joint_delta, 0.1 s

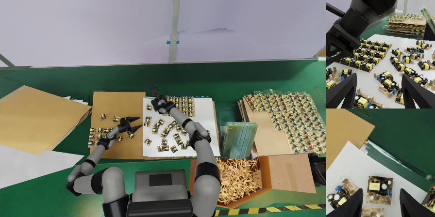R joints -47 6 -57 -51 54 27 5, 614 14 62, 58 35 -74, 51 -86 0, 40. L joints -9 53 -36 -90 46 -33 -54, 438 118 115, 31 -95 1, -95 -31 0, 51. Camera 63 -5 1163, 40 -3 -91, -4 -100 1

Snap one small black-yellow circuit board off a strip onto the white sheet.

R465549449462469506448502 L500500500500500500500502
